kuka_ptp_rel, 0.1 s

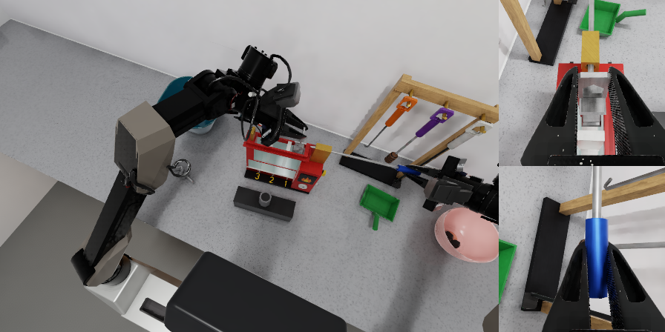R joints -6 123 -110 35 50 -105, 500 -250 208, 39 75 -54, 72 11 68, 15. L joints -24 130 -132 38 -47 37, 455 22 266, 19 -88 -43, -98 -19 -5, 22. Camera 128 4 727, 38 18 -91, 42 -91 0

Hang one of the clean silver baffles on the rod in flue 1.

R: GRIP(0.0)
L: PTP_REL {A1 -0.07, A2 -0.24, A3 1.90, A4 -1.47, A5 0.42, A6 -0.09}
L: GRIP(0.0)
